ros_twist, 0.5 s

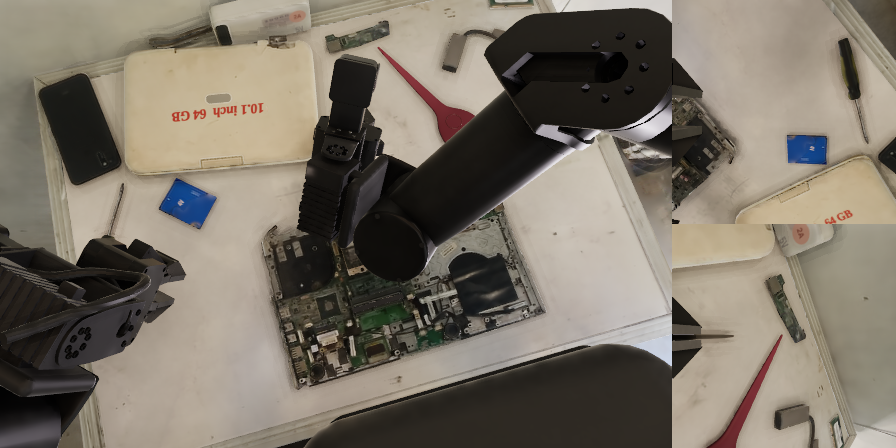R 494 -70 50, 66 -36 -66, -48 -88 0, 5. L 301 194 188, 19 -19 -96, 73 -63 27, 22. Camera 167 47 755, 26 -7 -96, -25 -97 0

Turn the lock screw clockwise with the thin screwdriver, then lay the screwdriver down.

right_twist: {linear: {x: -0.011, y: 0.007, z: -0.027}, angular: {x: 0.00, y: 0.00, z: 0.00}}
right_gripper: {position: 0.000}
left_twist: {linear: {x: 0.000, y: 0.000, z: 0.000}, angular: {x: 0.00, y: 0.00, z: 0.00}}
left_gripper: {position: 0.022}
